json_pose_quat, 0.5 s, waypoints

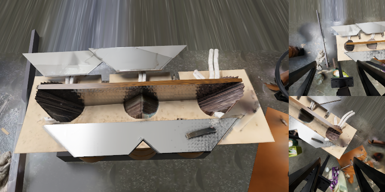R 268 -301 211, 33 23 -91, 58 -82 0, 78. L 276 349 302, 45 -2 -89, -4 -100 0, 98. Camera 58 6 547, 49 -2 -87, -3 -100 1
{"right": {"position": [0.268, -0.301, 0.211], "rotation": [0.060, -0.933, -0.296, -0.197], "gripper": 0.078}, "left": {"position": [0.276, 0.349, 0.302], "rotation": [0.006, 0.973, -0.017, 0.230], "gripper": 0.098}}

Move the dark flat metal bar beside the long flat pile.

{"right": {"position": [0.262, -0.252, 0.161], "rotation": [0.100, -0.832, -0.509, -0.197], "gripper": 0.068}}
